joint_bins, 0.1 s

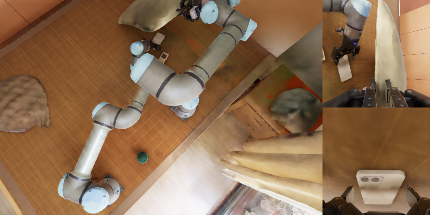R joints 202 -2 12 -144 -96 6, -499 591 10, -18 69 -71, -97 -25 0, 88. L joints 184 -109 111 -80 -41 -3, -354 650 372, -75 -19 -63, -65 5 76, 17. Camera 77 40 1141, -17 18 -97, 73 68 0

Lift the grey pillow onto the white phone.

128 127 129 128 128 128 255 128 128 128 128 128 128 0
